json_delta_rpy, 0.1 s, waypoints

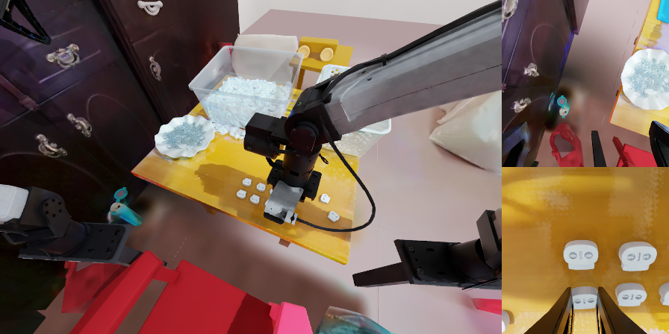R 130 -74 18, 0 -2 -100, 36 93 -2, 22. L 277 450 313, 45 1 -89, 0 -100 -1, 98. Camera -80 -1 425, 59 6 -81, 6 -100 -2

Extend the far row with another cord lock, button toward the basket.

{"right": {"position": {"x": -1.2, "y": -0.7, "z": 0.1}, "rotation": {"roll": -0.1, "pitch": 0.0, "yaw": 0.7}, "grip": 0.17}, "left": {"position": {"x": -0.1, "y": 0.0, "z": 0.1}}}
